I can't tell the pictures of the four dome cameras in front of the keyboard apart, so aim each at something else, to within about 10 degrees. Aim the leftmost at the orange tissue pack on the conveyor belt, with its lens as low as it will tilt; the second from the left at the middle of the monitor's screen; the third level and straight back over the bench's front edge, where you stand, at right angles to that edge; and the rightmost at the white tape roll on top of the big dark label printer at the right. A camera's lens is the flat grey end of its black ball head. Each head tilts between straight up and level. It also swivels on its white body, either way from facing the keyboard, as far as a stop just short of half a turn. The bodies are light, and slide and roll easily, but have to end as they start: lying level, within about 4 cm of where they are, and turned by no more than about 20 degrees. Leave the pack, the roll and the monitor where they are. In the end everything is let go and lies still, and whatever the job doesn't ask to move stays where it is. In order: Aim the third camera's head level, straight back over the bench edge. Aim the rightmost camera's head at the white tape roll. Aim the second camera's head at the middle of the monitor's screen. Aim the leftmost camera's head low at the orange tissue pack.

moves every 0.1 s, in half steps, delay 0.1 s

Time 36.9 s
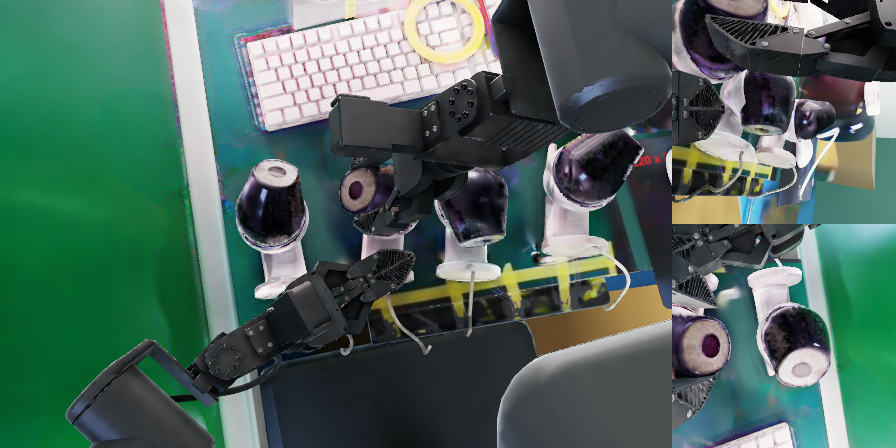C580 R506679290456589492500508600061e607583297 L522684271581536546549501413000e425621181

R497496512498540499490 L495522488495500505500
R497496510496542501490 L495522488495500505500
R497496510496544501490 L495522488496500505500
R499498510495544496490 L494522490496500505500
R499498510495544495490 L495522488495500505500
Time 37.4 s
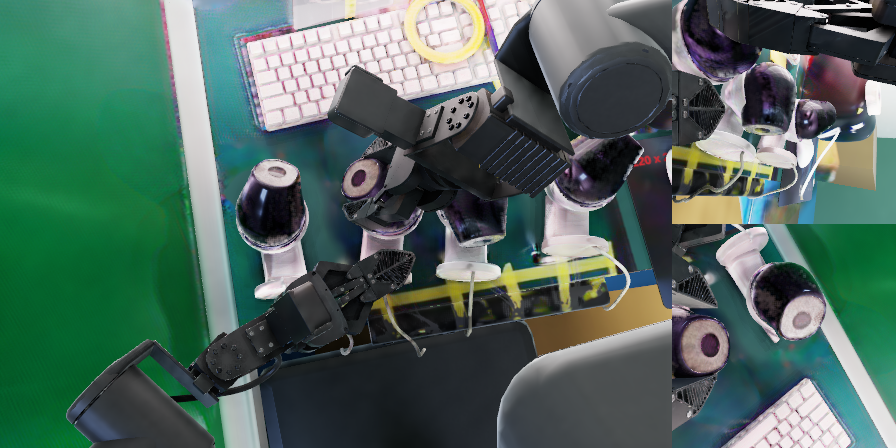C580 R507679293458591508539510592061e609589296 L522684271581536546549501413000e425621181

R501500511492546492490 L495522488495500503500
R501502511488548490490 L494522490495500503500
R501504513486548490490 L496522491495500505500
R501504513487548488490 L496520491495500505500
R505504512484550489490 L494520490
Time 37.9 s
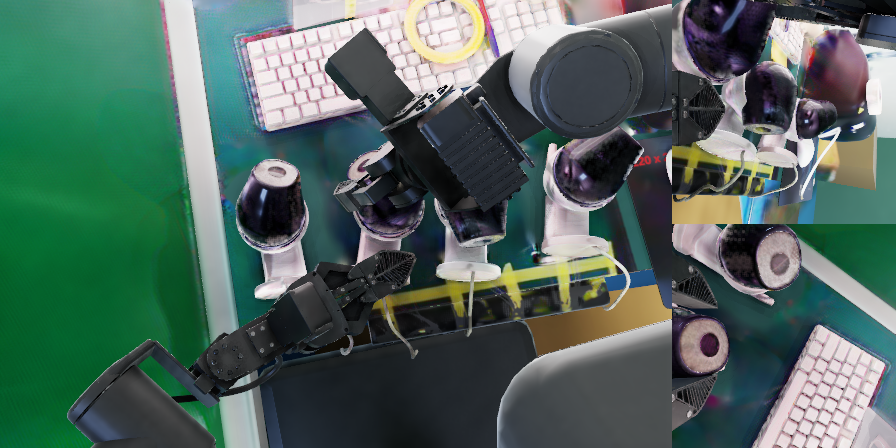C580 R509680297474595515575511565061e605594295 L522685271581536546549501413000e425621181

R507504510482550491490 L494520490
R510506509482550491490 L496520491
R510506509481552493490 L496518493
R513504506483552495490 L496518493
R515504504487552496490e501504498 L496518493
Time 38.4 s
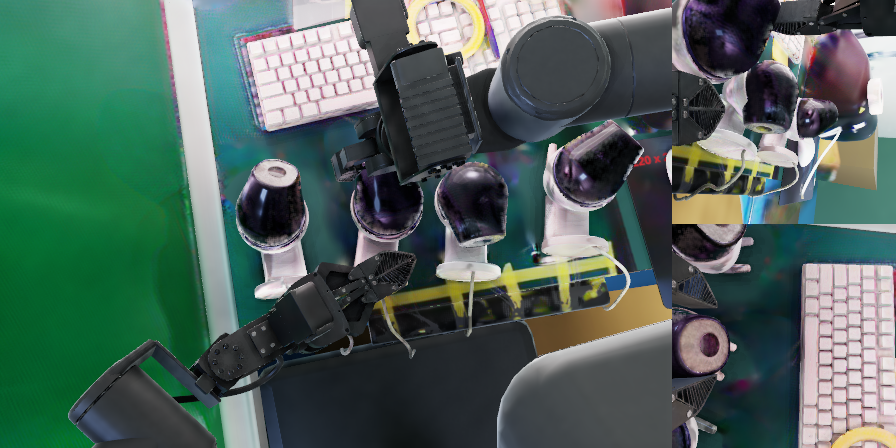C580 R513682299489599508597509521061e602599294 L522685271581536546549500413000e425621181

R510502503490542497490e499494502 L496518493
R510502501496528499490 L496516493
R504500499500514500490 L501500496
L507484498
Re495478509 L512466503
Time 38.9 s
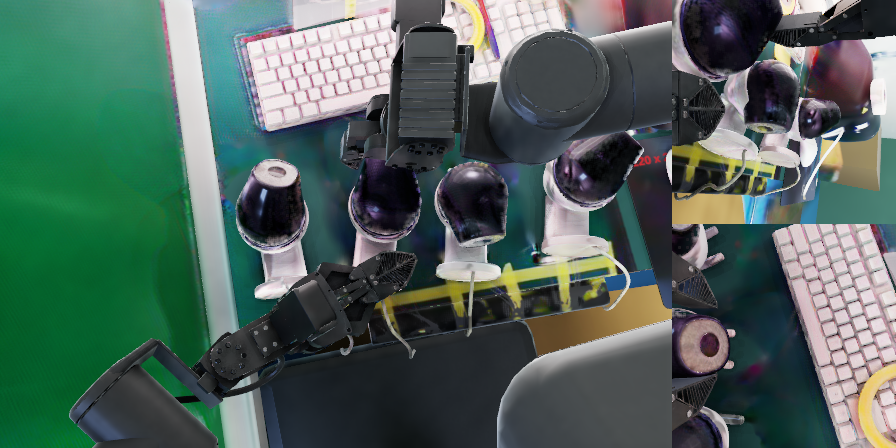C580 R516683300492600504599508493061e602600294 L522685271580539545549500413000e425621181

Re495472511 L518452509
R501496504 L512464508
L505482504
L499494502e504502493
L499494502
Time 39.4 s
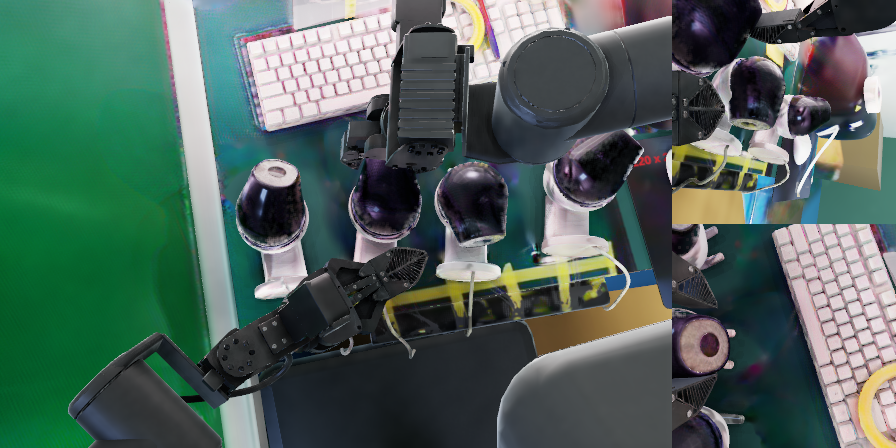C580 R516683300492600505599508493061e602598295 L524680271580540545549499413000e423619182

L501494502
L502496501
hold
hold
hold
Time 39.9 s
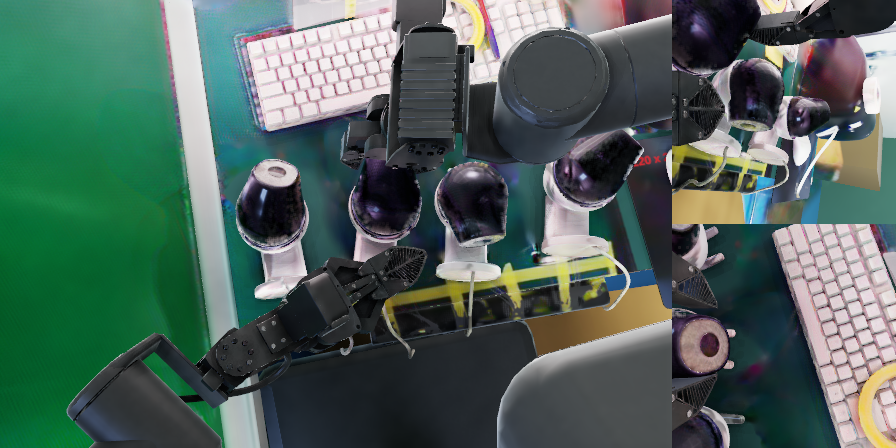C580 R516682300492600505599508493061e602597295 L524679271580539545549499413000e424619181

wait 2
R499502502 L498496499
R499504502 L494492500
R499504502500500500518 L482484497
R501502502498500499518 L474478495
R502494501498500499514 L466470495499498504500
R501488502500500500506 L460464493498496506500
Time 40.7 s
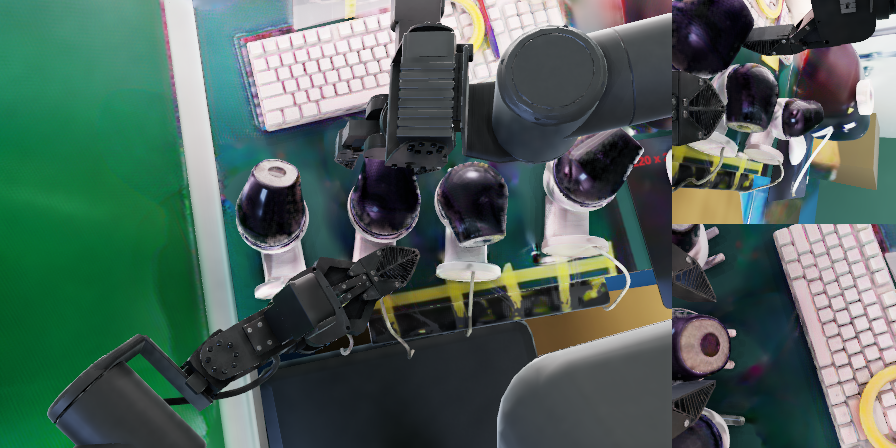C580 R515683300492600504599508493074e602596295 L521675271580539545550499413000e420613182

R501470502e502472509 L455460491495494509500
R501454502502498499500e504464509 L455458491492492514500
R502434509513486499500 L455458490488488520514
R501422504519476499500 L458458486486486521508
R500416494529462502492 L463464485481488522518e480302692
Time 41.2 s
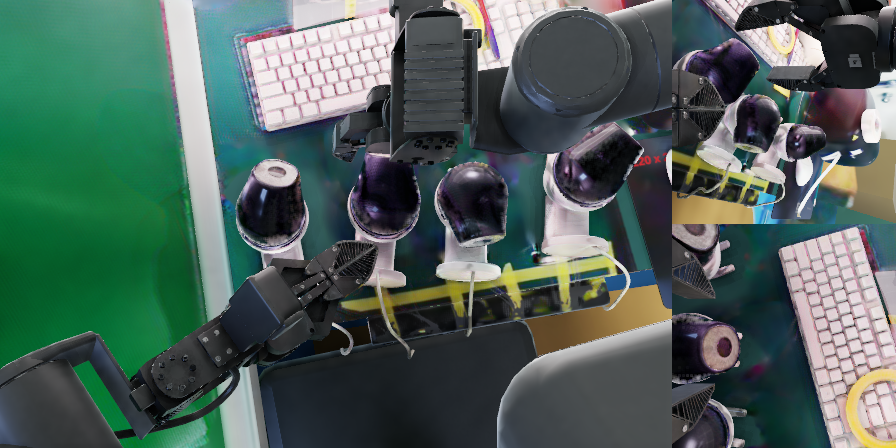C580 R515672300492599508600508500077e602589297 L509663271570550551559499420004e407587194

R499414483536452504492e512416510 L449472490478486525514e516326629
R505438454540448507484e513422506 L445472505482484526524
R508458436542444507484 L443474517483482524518
R510490413537444510484 L448484529481484522525
R504508410535444516484 L451496542482484520518
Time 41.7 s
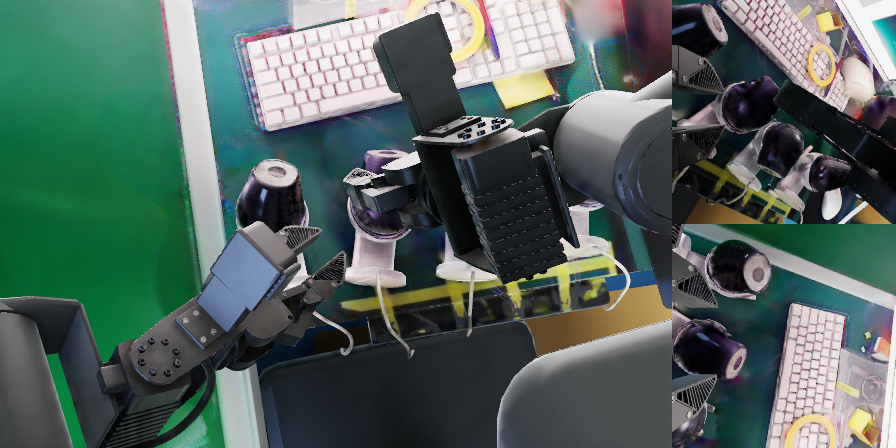C580 R514655290475590535588507546060e605576298 L496657271550572548572497431033e409549221

R492530410530446519484e494520500 L461506551483484518525
R478542415526446520484e485534500 L466514555482484520518
R463552432525444523484 L470522554480484519525
R453558445522444527484 L475524553479484517518
R450564463519448528484 L476524549479484515518e545486569
